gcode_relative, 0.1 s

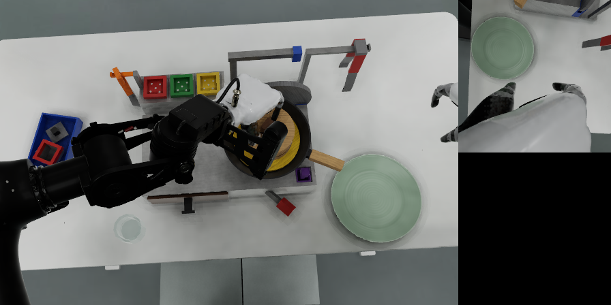R 391 -342 214, 5 22 -97, 99 12 8, 50, tips -1 116 195, 2 182 210, -15 120 159, -37 126 154, -58 132 150. L 414 -68 169, -13 -33 -93, 83 -55 8, 27, tips 6 105 200, 7 166 213, 18 115 159, 40 119 155, 62 123 151. Camera 150 -4 866, 30 1 -95, -5 -100 -3

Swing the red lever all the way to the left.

T1 G91 G1 X-10.1 Y11.2 Z-6.1 A5.1 B3.1 C-4.2 S58.5
T1 M100 (thumb) 0.0 -1.0 0.2
T1 M100 (index) 0.3 1.1 -0.2
T2 G91 G1 X0.3 Y4.8 Z8.0 A0.0 B0.0 C0.0 S33.0
